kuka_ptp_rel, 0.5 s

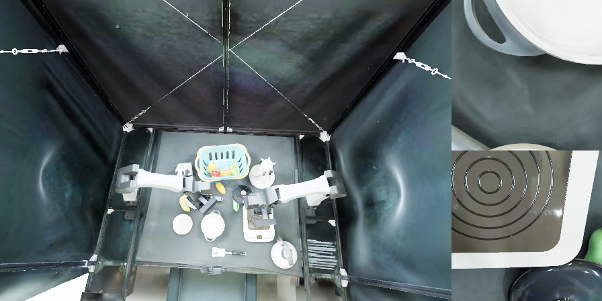R joints 7 86 67 -64 4 -87, 6 -173 118, 4 14 -99, -12 98 13, 46. L joints 4 104 74 -50 12 43, 5 121 52, -21 -18 -96, -73 68 3, 28. Camera -268 -30 1331, 39 1 -92, 2 -100 0

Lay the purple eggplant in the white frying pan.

R: PTP_REL {A1 -7.24, A2 4.84, A3 2.82, A4 2.91, A5 -0.49, A6 -5.29}
L: PTP_REL {A1 0.02, A2 0.92, A3 -3.17, A4 4.22, A5 -0.28, A6 -0.67}
L: GRIP(0.0)
